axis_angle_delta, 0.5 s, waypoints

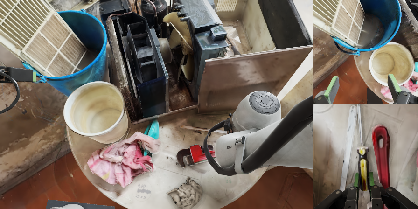R 340 -235 18, 0 -1 -100, -98 -19 1, 20. L 352 368 400, 48 1 -88, 2 -100 0, 91. Camera 100 -28 844, 41 9 -91, 10 -99 -6

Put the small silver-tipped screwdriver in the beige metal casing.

right position: -0.1 -0.1 0.7; rotation: 0.41 -0.76 0.51 0.6; gripper: 0.0
